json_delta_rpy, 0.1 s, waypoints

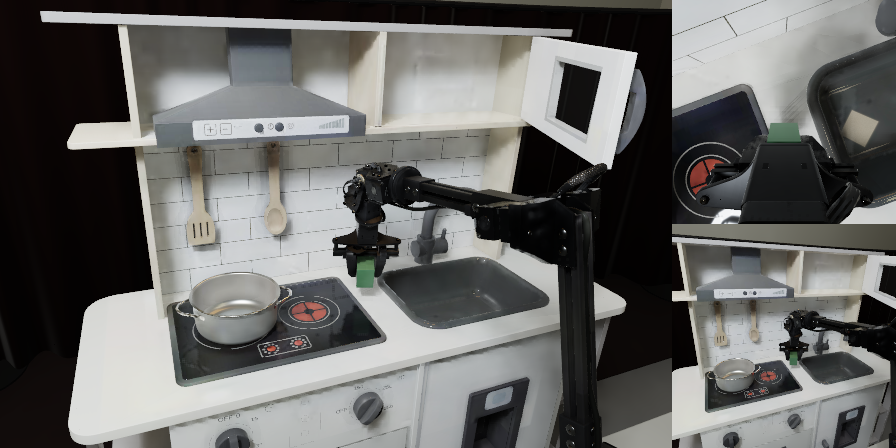R 394 18 49, 23 -11 -97, -39 -92 1, 26. Camera -188 335 385, 84 -39 -37, -41 -91 3

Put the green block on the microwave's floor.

{"arm": {"position": {"x": -2.4, "y": 0.7, "z": 3.4}, "rotation": {"roll": 0.0, "pitch": -0.2, "yaw": -0.1}, "grip": 0.00}}
